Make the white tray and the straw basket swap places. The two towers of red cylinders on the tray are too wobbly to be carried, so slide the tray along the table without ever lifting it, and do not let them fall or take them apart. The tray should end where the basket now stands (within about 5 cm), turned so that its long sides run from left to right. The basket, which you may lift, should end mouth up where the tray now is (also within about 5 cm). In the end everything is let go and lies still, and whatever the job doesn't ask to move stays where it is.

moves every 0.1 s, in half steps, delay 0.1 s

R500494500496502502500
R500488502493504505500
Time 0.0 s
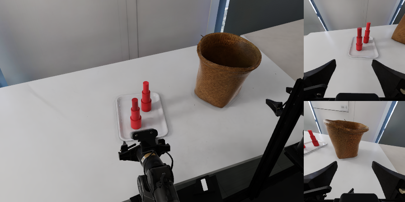C545 R624697460452528583585491552100 L494704412473542587596510525100

R501470506481508512493
R501456510472514518493
R502446516466520522493
R502444520465522524495
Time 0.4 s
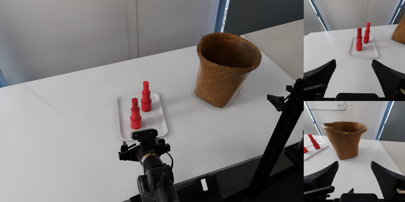C545 R624691461455535582588504547092 L494704412473542587596510525100

R499446522465524524494
R497446525465524524500
R495448529465526524494
R494452533465526524500
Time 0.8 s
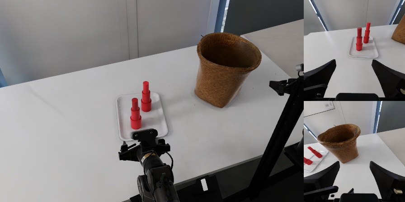C545 R624681465460545580591524532085 L494704412473542587596510525100

R492456537465528524494
R493458539467530524500
R493460545468530522495
R492464547468530522500
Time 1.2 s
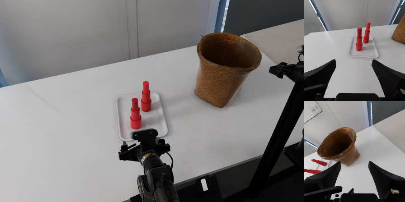C545 R622673471465554576590543511078 L494704412473542587596510525100

R488470554470530520494
R487476558470532522495
R489486558472530520494
R491494556478526515500
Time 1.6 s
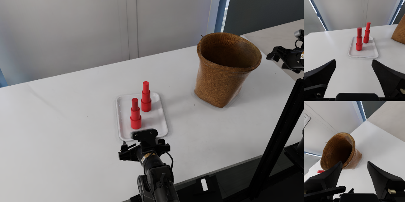C545 R620669480470563572584553488070 L494704412473542587596510525100

R494498547481520510500
R494500537487516510500
R495504529491512505500
R495508525492508503500
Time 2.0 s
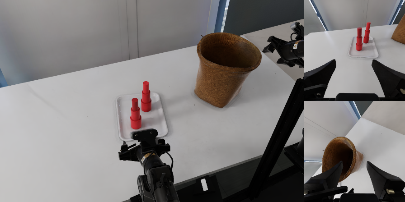C545 R618669486474568568579556475069 L494704412473542587596510525100

R497508523496506502500
R498506520
R497504523498504502500
R497504525
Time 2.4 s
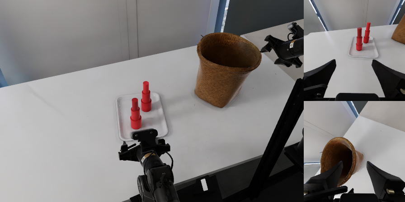C545 R618671489475570567578555472069 L494704412473542587596510525100

R497502523
R496498517
R497494512
R497492510
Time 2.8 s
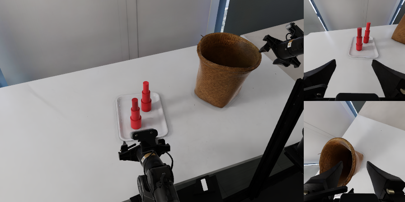C545 R618673490475571566578555470069 L494704412473542587596510525100

R497494510
R499494510
R499496508
R501496506
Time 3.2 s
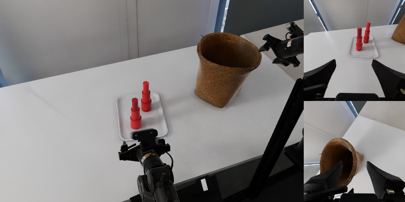C545 R618672491475570567577556470069 L494704412473542587596510525100

hold
hold
hold
hold
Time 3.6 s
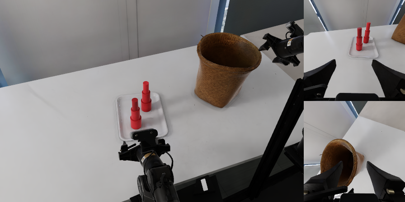C545 R618672492475570567577556471069 L494704412473542587596510525100

R493512507 L500498500498500498495
R488524514 L500496500496500497495
R477546525 L502492504489500491493
R470566532 L505486505482500488495
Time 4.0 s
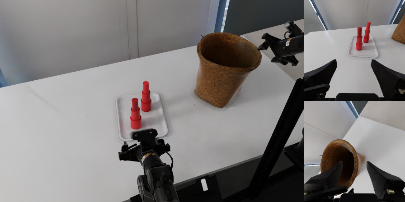C545 R616674494475569568577557471069 L494704412473545585596509525093

R476552521 L505484505487500492500
R478548521 L505484509485500492494
R479546523 L507486511481500490495
R482544518498498500482 L510484517478500489493
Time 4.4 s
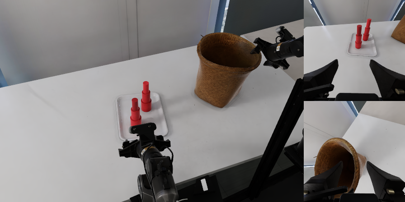C545 R612682499475569568577557471069 L494702413476555580597506525086

R485536512498498500482 L513484523476502487495
R492522503498498500460 L515488526476502487493
R496514498498500500460 L518488530474502487495
R497510494498500498464 L518492532474502489492
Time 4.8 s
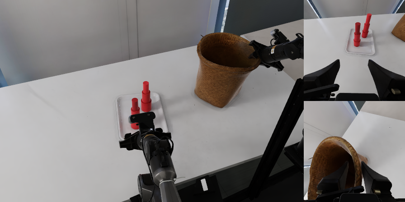C545 R610685502474569568577557471018 L496700417481567572597504523077

R499510494498500498483 L518494536475500491494
R501510492498500498485 L519498540473500495493
R501510492498500498485 L519500542473500497495
R501500494498500498485 L522506546472500499493
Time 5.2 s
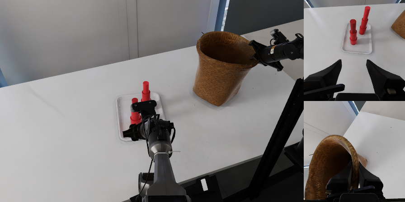C545 R610685502474569568576558471016 L500700423484578561598503522067

R501490494 L524510549472500499494
R493466505496498498490 L529516553472500501492
R482442518 L531520555474500503495
R466436538500496498490 L532524550476500505493
